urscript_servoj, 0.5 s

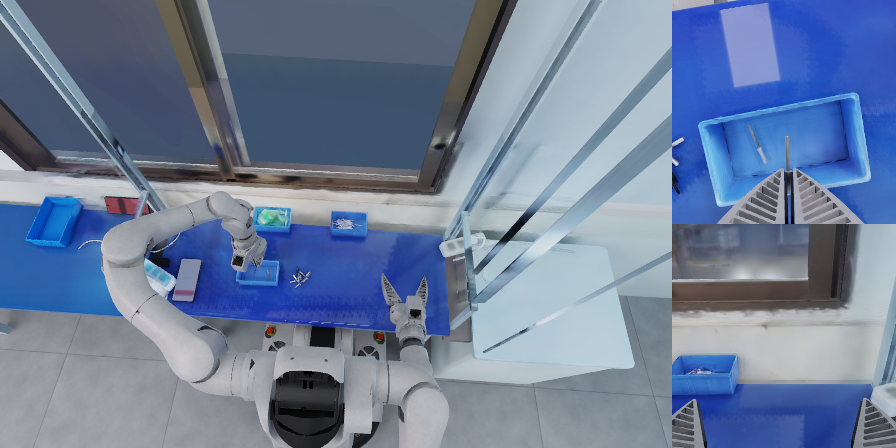R joints -144 4 8 -166 5 -25 7, 349 -255 196, 92 1 -39, 0 -100 -2, 119. L joints -43 56 134 -106 26 -47 -48, 422 243 89, 0 0 -100, 17 99 0, 3. Camera -99 -42 1415, 46 1 -89, 5 -100 1
servoj([-2.5176, 0.0772, 0.1423, -2.8932, 0.0858, -0.4302, 0.1238]) # right
rq_move(2) # right
servoj([-0.7557, 0.9697, 2.3410, -1.8581, 0.4613, -0.8208, -0.8459]) # left
rq_move(248) # left

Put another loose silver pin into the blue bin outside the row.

servoj([-0.7663, 1.0178, 2.3499, -1.8618, 0.5167, -0.8708, -0.8211]) # left
rq_move(255) # left
